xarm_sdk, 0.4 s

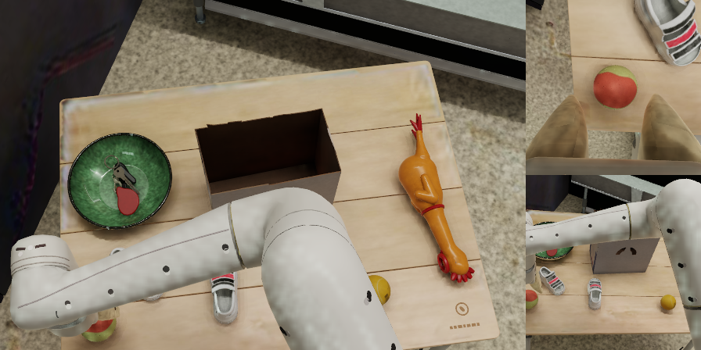R 469 300 85, 0 0 -100, -1 -100 0, 86. Camera 199 44 1253, 38 -7 -92, -18 -98 0
arm.set_servo_cartesian([469.3, 300.1, 84.9, -179.7, -0.2, -0.5])
arm.set_gripper_position(486)

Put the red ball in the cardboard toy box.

arm.set_servo_cartesian([469.1, 298.9, 60.8, -180.3, -0.1, -0.7])
arm.set_gripper_position(521)
